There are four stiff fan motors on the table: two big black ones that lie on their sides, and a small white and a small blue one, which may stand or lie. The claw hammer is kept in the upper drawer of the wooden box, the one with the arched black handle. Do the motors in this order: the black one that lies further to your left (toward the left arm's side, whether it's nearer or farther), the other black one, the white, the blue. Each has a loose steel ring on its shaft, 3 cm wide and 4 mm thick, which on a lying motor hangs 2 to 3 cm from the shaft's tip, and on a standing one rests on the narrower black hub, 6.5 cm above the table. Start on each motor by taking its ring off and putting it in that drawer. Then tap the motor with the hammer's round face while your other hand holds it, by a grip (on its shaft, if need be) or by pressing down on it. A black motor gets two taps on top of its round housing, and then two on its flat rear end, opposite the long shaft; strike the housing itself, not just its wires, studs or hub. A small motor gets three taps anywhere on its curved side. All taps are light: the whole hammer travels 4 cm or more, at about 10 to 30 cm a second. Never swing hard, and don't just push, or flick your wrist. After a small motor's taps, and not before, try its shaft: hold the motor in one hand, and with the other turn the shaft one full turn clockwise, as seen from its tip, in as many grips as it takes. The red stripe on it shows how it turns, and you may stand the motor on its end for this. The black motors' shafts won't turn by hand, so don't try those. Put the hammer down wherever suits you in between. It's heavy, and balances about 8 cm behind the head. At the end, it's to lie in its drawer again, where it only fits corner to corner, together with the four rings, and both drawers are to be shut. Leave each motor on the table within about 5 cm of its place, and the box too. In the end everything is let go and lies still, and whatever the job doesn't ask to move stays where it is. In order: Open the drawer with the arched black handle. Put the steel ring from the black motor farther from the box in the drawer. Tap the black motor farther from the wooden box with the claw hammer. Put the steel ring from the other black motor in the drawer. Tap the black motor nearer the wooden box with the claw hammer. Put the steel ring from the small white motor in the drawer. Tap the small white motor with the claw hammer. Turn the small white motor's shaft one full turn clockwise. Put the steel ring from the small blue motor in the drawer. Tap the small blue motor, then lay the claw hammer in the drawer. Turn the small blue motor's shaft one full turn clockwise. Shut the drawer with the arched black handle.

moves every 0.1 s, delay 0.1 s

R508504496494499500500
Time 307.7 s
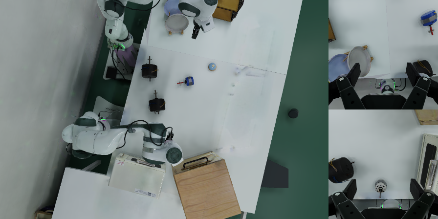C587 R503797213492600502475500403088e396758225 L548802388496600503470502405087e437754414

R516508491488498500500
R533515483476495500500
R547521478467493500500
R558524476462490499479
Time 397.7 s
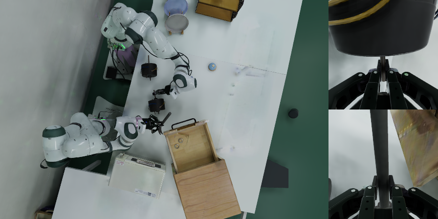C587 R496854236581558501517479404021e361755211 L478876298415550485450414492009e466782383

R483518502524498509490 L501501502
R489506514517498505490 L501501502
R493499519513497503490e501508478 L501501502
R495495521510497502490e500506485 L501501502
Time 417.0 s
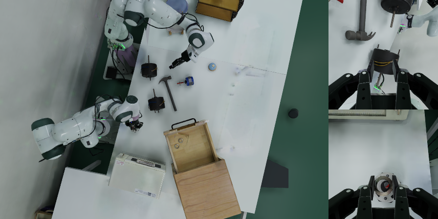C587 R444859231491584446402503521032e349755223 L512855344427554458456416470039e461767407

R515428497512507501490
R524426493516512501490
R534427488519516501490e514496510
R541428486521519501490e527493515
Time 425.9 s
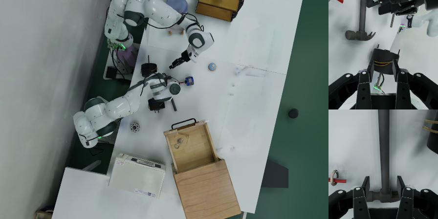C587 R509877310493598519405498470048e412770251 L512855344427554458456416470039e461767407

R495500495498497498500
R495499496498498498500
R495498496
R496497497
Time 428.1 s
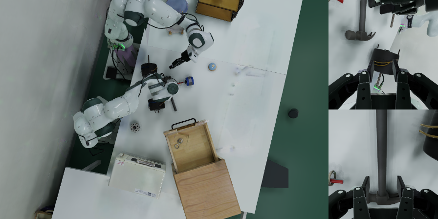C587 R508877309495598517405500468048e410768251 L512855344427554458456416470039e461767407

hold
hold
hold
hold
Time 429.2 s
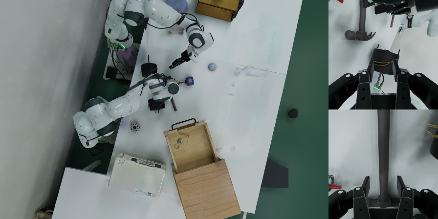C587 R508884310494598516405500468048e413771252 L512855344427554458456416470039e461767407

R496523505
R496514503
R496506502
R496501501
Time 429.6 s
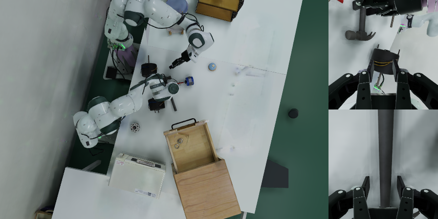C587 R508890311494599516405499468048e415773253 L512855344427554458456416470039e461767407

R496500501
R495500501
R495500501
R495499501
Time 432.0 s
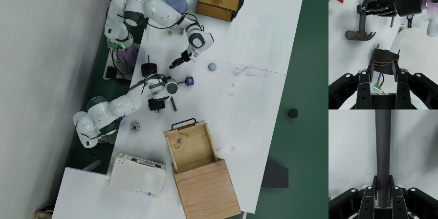C587 R507890311494599516405500468021e415772253 L512855344427554458456416470039e461767407

R501487500
R501472500
R503458500501500498490
R502437503503500494490
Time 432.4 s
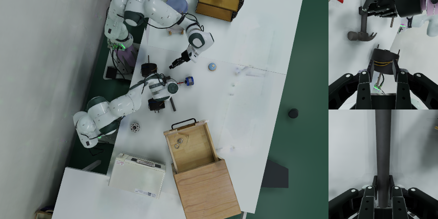C587 R505889311491598515406496467021e413771253 L512855344427554458456416470039e461767407

R502419505505500490490
R496403507506500487490
R489396507507499485490
R482394507508499483490
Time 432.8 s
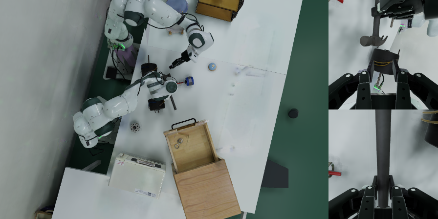C587 R505870314498598520406504467021e405766250 L512855344427554458456416470039e461767407

R479395506508498483490
R478397505508498482490
R479399504508498482490
R480400504509498481490
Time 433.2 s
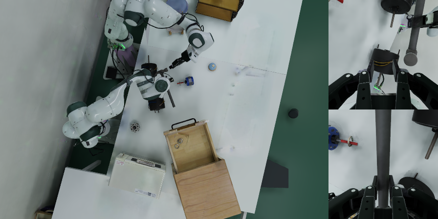C587 R499843317509596527408518466021e390757244 L512855344427554458456416470039e461767407

R481400505509497481490
R481400506509497481490
R482400506509497481490
R482399507509497481490 L498494490501498499500
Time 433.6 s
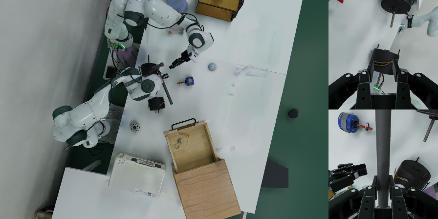C587 R494818319521592534412533466021e375754238 L512855344427554458456416470039e461767407

R483399506509497481490 L496488480501496497500
R483398507509497481490 L492475460502491494500
R484397507509496481490 L488466444502488491500
R485395508509496481490 L481461436504485488500
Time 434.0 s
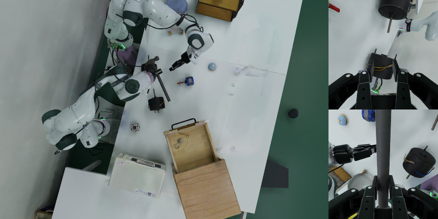C587 R487795321533585541419547467021e364753234 L512850334431556454455417467039e456764406

R486394509510496481490e471502494 L476461434506483486500
R486393510510496481490e475502497 L470467436508481483500
R487393509509497481490 L466472438510480482500
R488392507509497481490 L460481440512480479500
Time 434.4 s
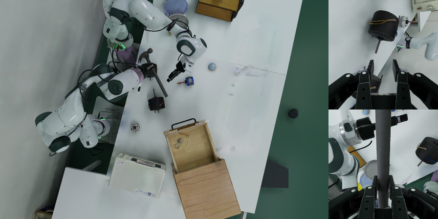C587 R481770325542576549427561468021e356753232 L506839312448569449449427454039e442758405

R489392507509497481490 L457487442514480476500
R489391506509497481490 L453495447517482473500
R489391507509497480490 L452500450518484470500
R490397506509497481490 L451504453517486467500
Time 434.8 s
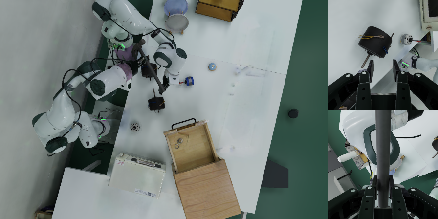C587 R476745328550566556437572471021e353754231 L492834291477586454444450434039e426753405

R491403506508498482490 L451507453516488466500
R495420504507498485490 L450511454513491465510
R499435502505499488490 L450513454511493465510
R504452500504500490490 L449516453507496466532
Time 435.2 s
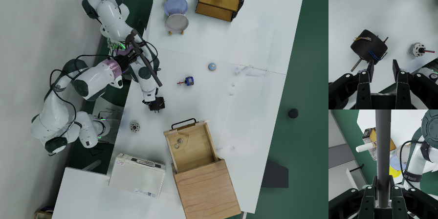C587 R471727330554558561446579473021e353754231 L474836277514594470439484422049e418753403

R508463500503500492490 L449520450504499467523
R509469499503501493490 L448524447499502468536
R509471499502501493490 L447526445496504470524
R508470498503501493490 L448531446493505472514
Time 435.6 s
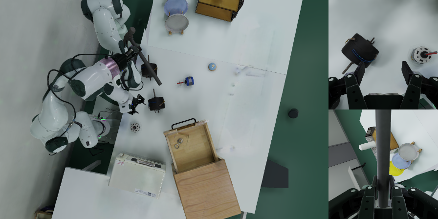C587 R471725330554557561446580473021e354753231 L457842264547584472437510423084e418755396

R507469498503501492490 L449533447489506473500
R507473497502501493490 L451539448483508476500
R506481498502501494490 L453544449479510477500
R505490499501501496490 L464553456474510481500
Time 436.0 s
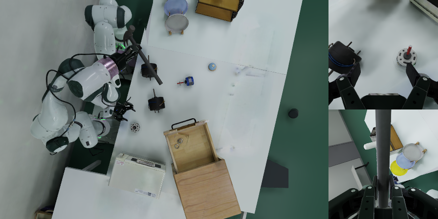C587 R472718329557553562450583475021e355753232 L440852251565562457434518427087e422760383

R504497501 L473561462471511484500
R502501501 L487563474471510490500
R501502501 L497562484473510493500
L503547491480507496500
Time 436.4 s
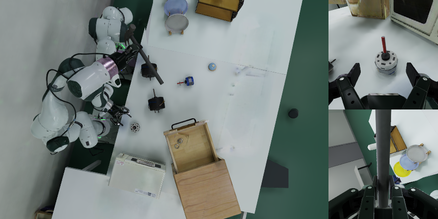C587 R473717330559552562452584475021e355753232 L434870243567536435428508431087e424769370

L504533495485505498500
R499501499 L501515496490503499500
R499501499 L499503496494502499500
R499501499 L498497497496502499500
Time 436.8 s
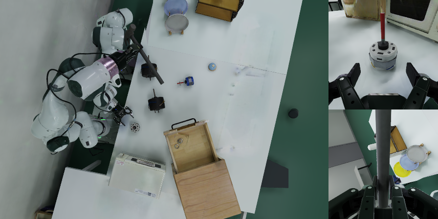C587 R473717330559552562452584475021e355753232 L435879242565529430426501433087e425774364

R499501499 L498495498497502499500
R499501499 L498496498497501499500
R499501499 L499496499497501499500
R499501499 L499497499
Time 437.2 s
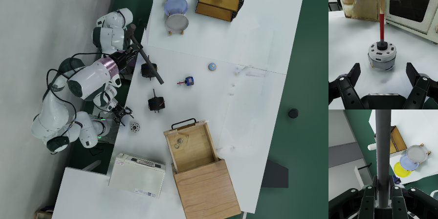C587 R473717330559552562452584475021e355753232 L435879241564528429426500433087e425774364

R499501499
R499501499
R499501499
R499501499
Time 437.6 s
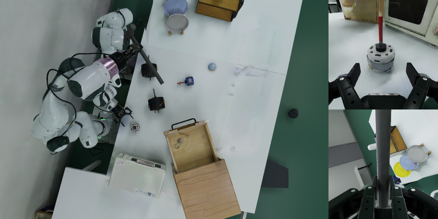C587 R473717330559552562452584475021e355753232 L434878241564526428425499433087e425775363

R499501499
R499501499
hold
hold
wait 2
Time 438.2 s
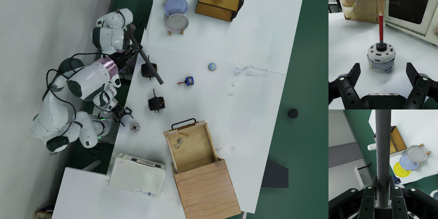C587 R473718330559552562452584475021e355753232 L435878241564526428425500433087e425775363

hold
R498507498494499498490
R496515497488498496490
R492531493477495492490
R488545491468491490490
R486557483463488490490
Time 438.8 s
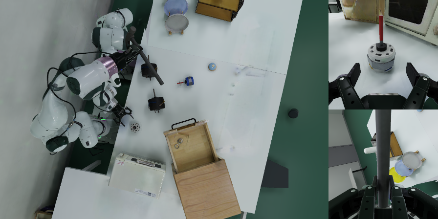C587 R472724328561558554458582460021e353754232 L435878241564526428425500433087e425775363

R486563477460486491490
R487568468461483493490 L503501497
R488571463461481496490 L506503494
R489573458464479498490 L513507487
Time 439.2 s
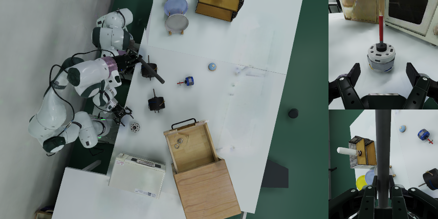C587 R470743322560570538472563427021e349754230 L435878241564526428425500433087e425775363

R490574454466478500490 L519511480
R490574451470477502490 L522515473
R490574449472477504490 L523521469
R490573448475477504490 L520524469502500502500
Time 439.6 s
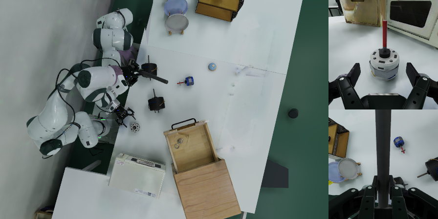C587 R470765309553581526488537408021e344756226 L441878238565523428426500433087e427776362

R490572448478477505490e482507481 L518525471503501503500
R491571448481477505490e482508481 L513522475503501503500
R491570448483477505490 L509518480503501502500
R493568448486478505490 L505515484503501502500
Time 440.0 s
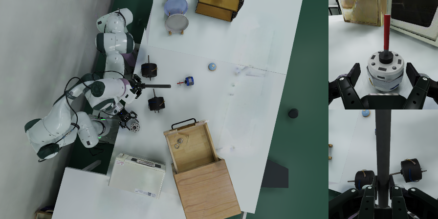C587 R470787293544588518506517402021e341757222 L445881233565523428426499433087e429780359

R494566448488479505490 L502513487503501502500
R495565449490480504490 L501512489504501502500
R496564450491480504490 L501511491504501501500
R496564450493481503490 L501511491504501501500
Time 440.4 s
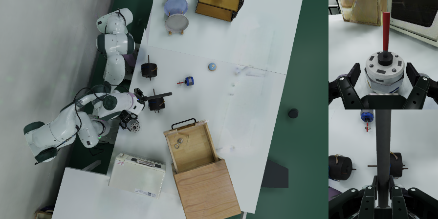C587 R471807276536592514521507403021e339758218 L445881232565523428426499433087e429782358

R497563451494481503490 L501511492504501501500
R497563451495482503490 L502510493503501501500
R497562451495483503490e500502490 L502508495
R498561451496485503490e503501493 L501505497501500501460
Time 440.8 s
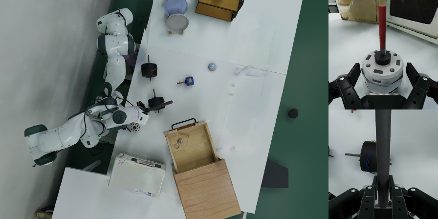C587 R473827259530594514535503406021e339759214 L446884230564526428425500433087e430783357

R500560450496486503490 L500502498501500500460
R503560448496487502490 L498499500500500500460
R505560447496487502490 L498498501500500500460
R507560446497488503490 L498498501500500500460
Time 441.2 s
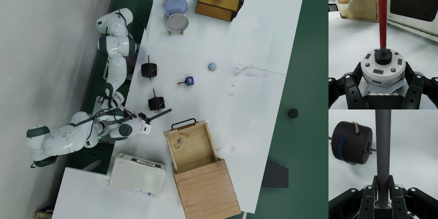C587 R474845243527595515544501410021e342758213 L446885229564526428425500433076e431784356

R508560445497489503490 L498498501500500500460
R510560444497491503490 L498500501
R511560444497491502490 L498502501
R510555449497492502490 L498502501
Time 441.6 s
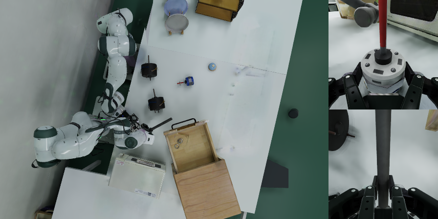C587 R476863225525596515550501413021e351756213 L446885229564526428425500433076e431784357

R510550456498492503490 L498502501
R509538472499493503490 L498502501
R509526483499494502490 L498502501
R509513494499495501490 L498502501
